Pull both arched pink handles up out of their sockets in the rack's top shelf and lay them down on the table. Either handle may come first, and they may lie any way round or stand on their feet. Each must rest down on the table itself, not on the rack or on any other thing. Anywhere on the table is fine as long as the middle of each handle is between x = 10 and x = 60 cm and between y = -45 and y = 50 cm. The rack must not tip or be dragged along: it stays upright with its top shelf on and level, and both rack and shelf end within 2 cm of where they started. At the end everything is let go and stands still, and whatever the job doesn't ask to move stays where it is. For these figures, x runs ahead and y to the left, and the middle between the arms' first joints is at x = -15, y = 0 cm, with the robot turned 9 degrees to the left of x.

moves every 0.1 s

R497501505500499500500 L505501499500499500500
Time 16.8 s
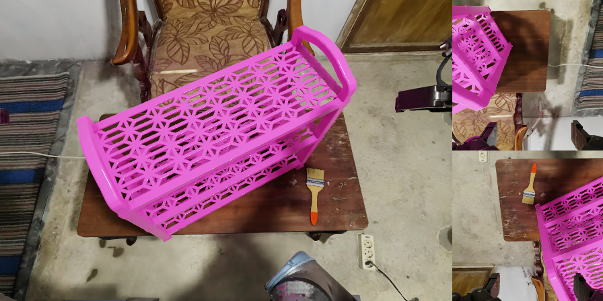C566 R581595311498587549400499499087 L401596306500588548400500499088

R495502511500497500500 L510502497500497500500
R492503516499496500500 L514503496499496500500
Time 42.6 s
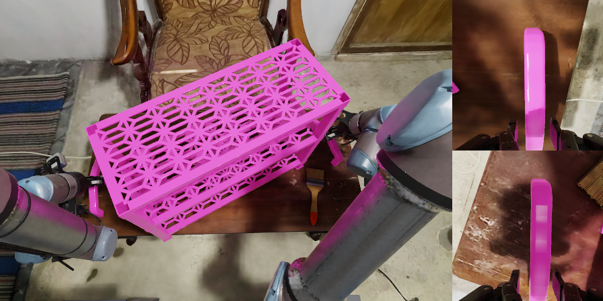C566 R591716365480590538412500453048 L390716320497591542400500493046

R500453499500500500536 L500453499500500500536
R500452499500500500535 L500452499500500500537
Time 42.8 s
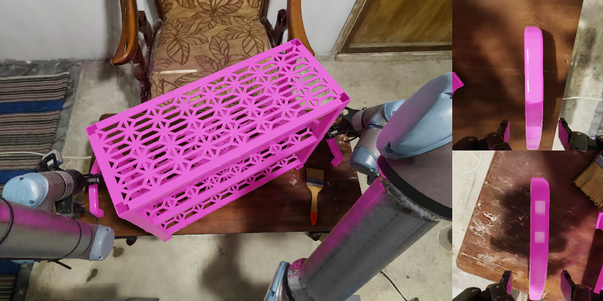C566 R590711365480590538412500453067 L390711320497591542400500493065

R500454499500500500526 L500454499500500500526
R500466499500500500516 L500467499500500500519
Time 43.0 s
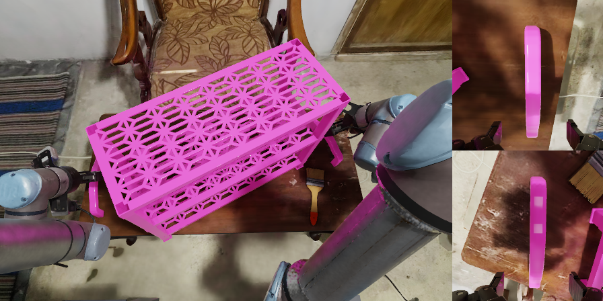C566 R590705365480590538412500453082 L390706320497591542400500493080

R500478499500500500509 L500478499500500500509
R500488499 L500488500500500500505
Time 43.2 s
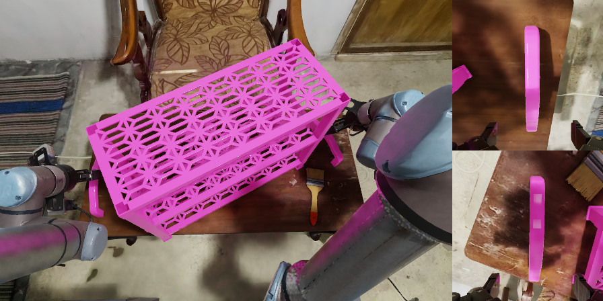C566 R590702364480590538412500453088 L390702320497591542400500493087

R500494500 L500494500
R500497500 L500497500
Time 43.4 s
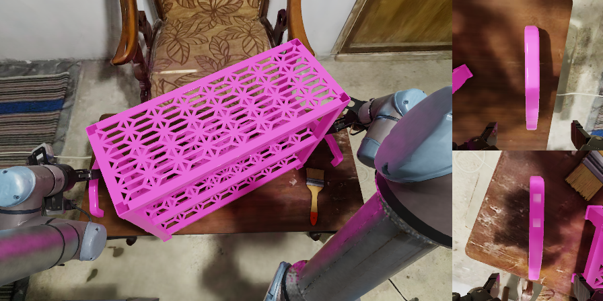C566 R590701364480590538412500453088 L390702320497591542400500493087

hold
hold
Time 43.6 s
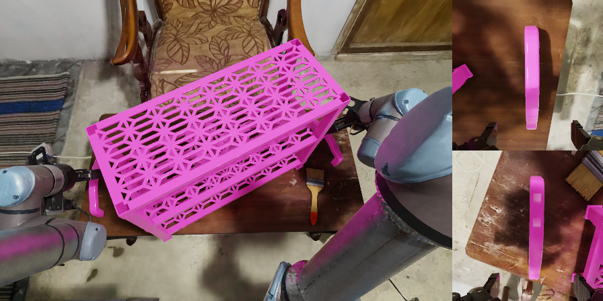C566 R590701364480590538412500453088 L390701320497591542400500493087

hold
hold
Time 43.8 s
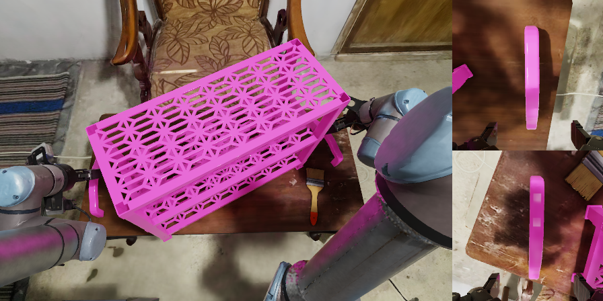C566 R590701364480590538412500453088 L390701320497591542400500493087

hold
hold
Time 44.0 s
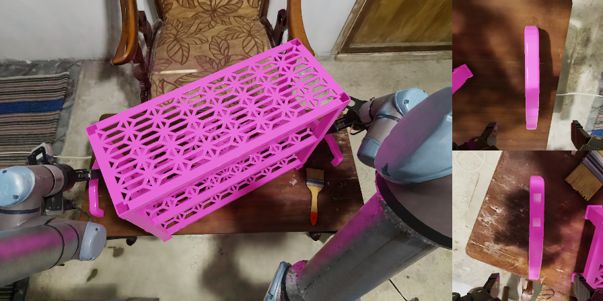C566 R590701364480590538412500453088 L390701320497591542400500493087

hold
hold
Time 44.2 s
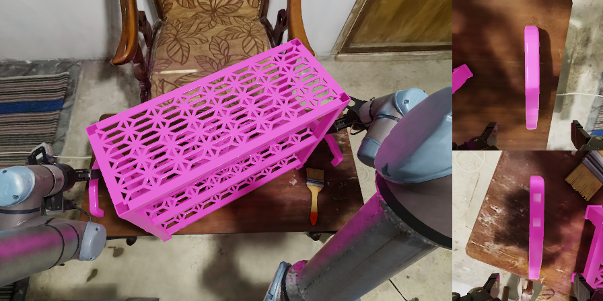C566 R590701364480590538412500453088 L390701320497591542400500493087

hold
hold
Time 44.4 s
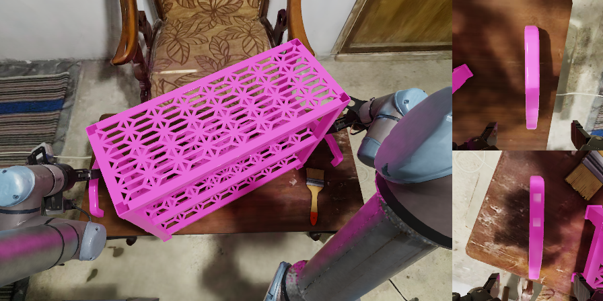C566 R590701364480590538412500453088 L390701320497591542400500493087

hold
hold
